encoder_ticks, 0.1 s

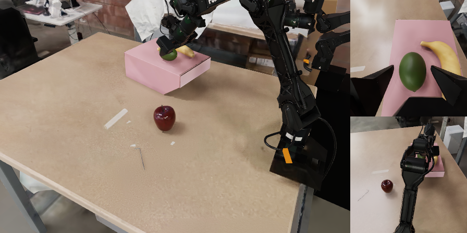R joints -25 128 99 -26 -11 -13, 521 -207 158, 58 -7 -81, -14 -99 -1, 78. Camera 27 636 617, 37 -68 -63, -87 -49 2
1765,3505,3176,1747,1923,1902,78

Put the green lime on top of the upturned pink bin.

1756,3440,3192,1666,1918,1893,79
